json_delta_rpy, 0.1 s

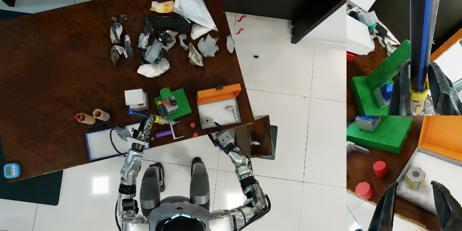R 320 -161 51, 79 51 -35, 55 -83 2, 40. L 366 89 186, 92 -38 8, -31 -60 73, 17. Camera 261 5 1189, 10 -1 -99, -5 -100 0

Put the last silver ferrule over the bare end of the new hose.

{"right": {"position": {"x": 0.4, "y": -0.3, "z": 0.3}, "rotation": {"roll": -0.1, "pitch": 0.1, "yaw": 0.1}}, "left": {"grip": 0.00}}
